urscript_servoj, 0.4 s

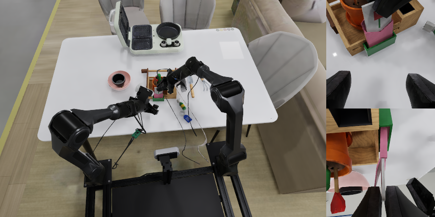R joints 19 118 -87 55 60 85, 384 -12 107, -2 74 -67, -99 6 9, 2. L joints -41 92 -45 49 9 -54, 302 43 84, 55 -35 -76, -57 -82 -3, 62. Camera -188 3 885, 50 -3 -87, -7 -100 -1
servoj([0.3249, 2.0520, -1.5188, 0.9600, 1.0541, 1.4821]) # right
rq_move(248) # right
servoj([-0.7221, 1.6076, -0.7778, 0.8516, 0.1504, -0.9508]) # left
rq_move(66) # left

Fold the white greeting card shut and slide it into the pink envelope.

servoj([0.3305, 2.0635, -1.5175, 0.9429, 1.0358, 1.4897]) # right
rq_move(255) # right
rq_move(65) # left
